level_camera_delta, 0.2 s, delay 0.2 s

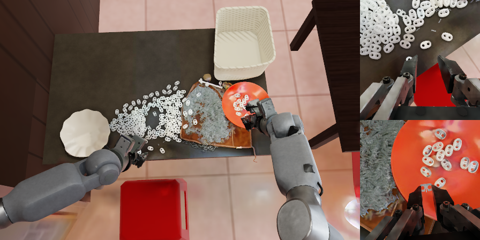R 243 1137 375, -21 89 40, 89 1 46, 16. L -141 1115 240, 25 90 35, 84 -2 -54, 30. Camera 1187, 0 95 31, 100 0 0

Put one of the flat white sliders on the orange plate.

R502497501501500500496 L500505510499535505499
